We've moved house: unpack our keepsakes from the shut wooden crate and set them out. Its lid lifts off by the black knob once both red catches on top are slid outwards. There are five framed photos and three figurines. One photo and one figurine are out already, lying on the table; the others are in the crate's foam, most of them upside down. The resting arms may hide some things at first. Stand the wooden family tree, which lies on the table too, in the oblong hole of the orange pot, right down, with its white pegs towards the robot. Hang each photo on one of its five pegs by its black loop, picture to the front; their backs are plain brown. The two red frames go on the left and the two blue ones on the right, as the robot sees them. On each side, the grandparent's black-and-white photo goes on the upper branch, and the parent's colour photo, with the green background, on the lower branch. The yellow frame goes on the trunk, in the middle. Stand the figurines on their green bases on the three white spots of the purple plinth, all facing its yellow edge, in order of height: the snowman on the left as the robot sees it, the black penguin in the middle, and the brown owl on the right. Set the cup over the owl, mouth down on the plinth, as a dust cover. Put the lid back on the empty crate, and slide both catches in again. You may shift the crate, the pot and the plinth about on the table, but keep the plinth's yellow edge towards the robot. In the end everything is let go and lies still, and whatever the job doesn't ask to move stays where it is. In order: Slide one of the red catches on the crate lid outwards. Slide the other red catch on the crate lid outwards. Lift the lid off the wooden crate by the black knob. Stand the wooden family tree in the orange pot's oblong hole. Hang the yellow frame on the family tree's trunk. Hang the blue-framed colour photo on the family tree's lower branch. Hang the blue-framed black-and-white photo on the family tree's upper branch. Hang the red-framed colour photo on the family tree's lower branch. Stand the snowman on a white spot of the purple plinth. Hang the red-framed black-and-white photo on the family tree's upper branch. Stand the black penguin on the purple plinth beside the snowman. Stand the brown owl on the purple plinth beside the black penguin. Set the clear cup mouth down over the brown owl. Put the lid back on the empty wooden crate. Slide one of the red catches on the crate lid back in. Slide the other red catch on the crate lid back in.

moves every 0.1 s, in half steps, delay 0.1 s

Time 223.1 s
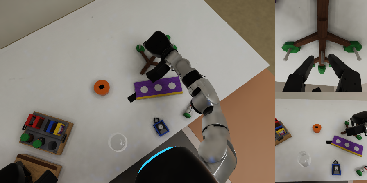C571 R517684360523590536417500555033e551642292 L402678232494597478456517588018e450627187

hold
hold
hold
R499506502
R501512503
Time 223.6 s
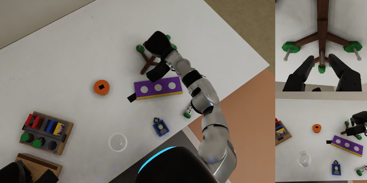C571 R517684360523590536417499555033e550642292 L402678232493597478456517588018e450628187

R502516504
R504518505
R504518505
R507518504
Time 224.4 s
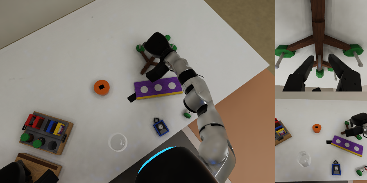C571 R517689362522591536416498555033e544640293 L401678232492597478457517588018e450628187

R511510498
R506504499
R504504498
R506504499
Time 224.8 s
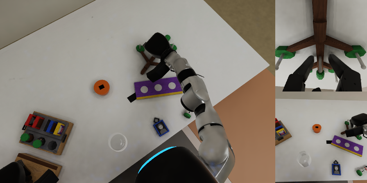C571 R518690362522591536416499555033e542639294 L401678232492597478457517588018e450628187

hold
R504500500
hold
hold
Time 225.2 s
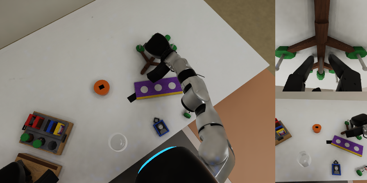C571 R518690362523591536416500554033e543639293 L401678232492597478457517588018e450628187

hold
R500500500500500500476
R500500500500500500476
R500500500500500500486
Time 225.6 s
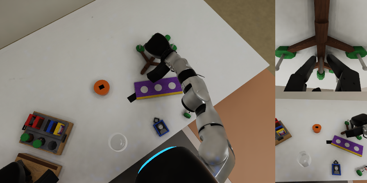C571 R518690362523591536416500554015e543639293 L401678232492597478457517588018e450628187

hold
hold
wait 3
R502492501500504500500
R503484499500506500500
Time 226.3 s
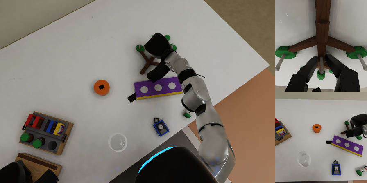C571 R518690362524590535416500555015e544640293 L401678232492597478457517588018e450628187

R504484498500518500500
R501486498502530501500
R500486500502538504500
R503488499504540505500
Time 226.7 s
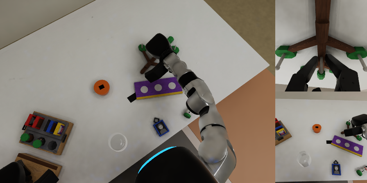C571 R520689361530590531425502566015e546643292 L401678232492597478457517588018e450628187

R506490499502542504500
R510490499503542502500
R513490499503540499500
R513488501506540499500
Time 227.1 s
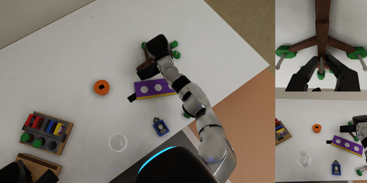C571 R521689359535591522444502583015e543645290 L401678232492597478457517588018e450628187

R510492504506534499500
R512502503504532498500
R515504502504524498500
R512500503505514496500
